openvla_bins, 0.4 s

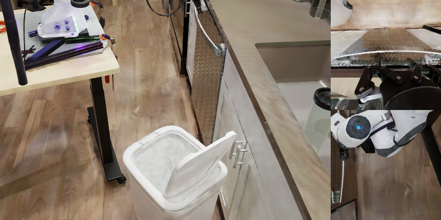R 168 -511 1692, 34 72 60, -7 -62 78, 88. Camera 701, 1 -75 -66

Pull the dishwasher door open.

143 153 146 128 128 128 254
